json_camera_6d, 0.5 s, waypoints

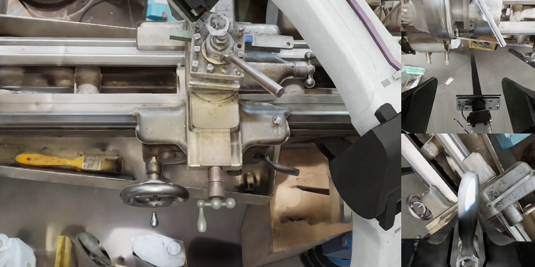R -25 -175 722, -48 1 88, 59 -74 32, 23. L -365 -97 536, -7 -18 98, 100 0 7, 87. Camera 817, 8 -33 -94
{"right": {"position": [-0.025, -0.175, 0.722], "rotation": [-0.653, -0.670, -0.352, 0.586, -0.742, 0.325], "gripper": 0.023}, "left": {"position": [-0.365, -0.097, 0.536], "rotation": [0.010, -0.984, -0.177, 0.998, -0.002, 0.068], "gripper": 0.087}}

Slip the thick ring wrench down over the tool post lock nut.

{"right": {"position": [-0.023, -0.165, 0.735], "rotation": [-0.682, -0.656, -0.324, 0.573, -0.754, 0.320], "gripper": 0.000}, "left": {"position": [-0.365, -0.097, 0.536], "rotation": [0.010, -0.984, -0.177, 0.998, -0.002, 0.068], "gripper": 0.087}}
